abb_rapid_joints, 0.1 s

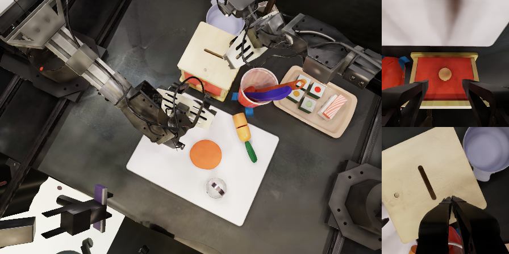R joints -23 18 0 1 42 0, 198 30 139, 18 46 -87, 93 -38 0, 0. L joints -12 21 14 44 72 57, 70 72 82, 67 0 -74, 0 100 0, 50. Camera -137 -9 707, 18 8 -98, 43 -90 0
T_ROB_R: MoveAbsJ [-22.9,17.6,0.4,0.7,42.2,0.1], vmax, fine, tool0;
T_ROB_R: g_MoveTo 0.0;
T_ROB_L: MoveAbsJ [-12.4,21.4,14.4,44.3,72.0,57.2], vmax, fine, tool0;
T_ROB_L: g_MoveTo 49.8;

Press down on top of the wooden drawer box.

T_ROB_R: MoveAbsJ [-22.3,18.4,1.5,0.5,39.8,0.2], vmax, fine, tool0;
T_ROB_L: g_MoveTo 50.1;
